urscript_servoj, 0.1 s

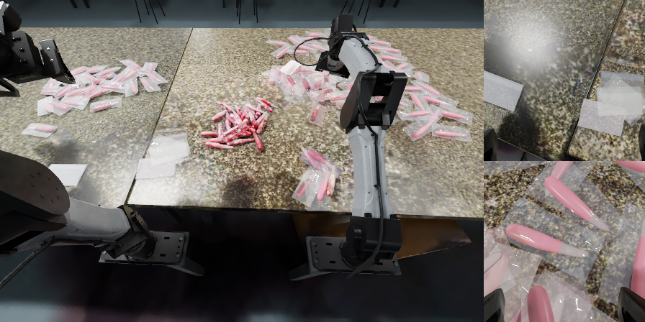R joints -2 159 154 -44 17 17, 668 -330 75, 62 -31 -72, -43 -90 1, 78. L joints 36 76 99 -84 7 11, 233 406 314, 46 19 -87, 39 -92 1, 98. Camera -90 0 548, 55 3 -83, 4 -100 -2
servoj([-0.0326, 2.7713, 2.6917, -0.7712, 0.2925, 0.3033]) # right
rq_move(54) # right
servoj([0.6265, 1.3276, 1.7357, -1.4740, 0.1147, 0.1902]) # left
rq_move(0) # left

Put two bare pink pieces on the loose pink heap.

servoj([-0.0388, 2.7826, 2.6774, -0.7586, 0.2651, 0.2918]) # right
rq_move(53) # right
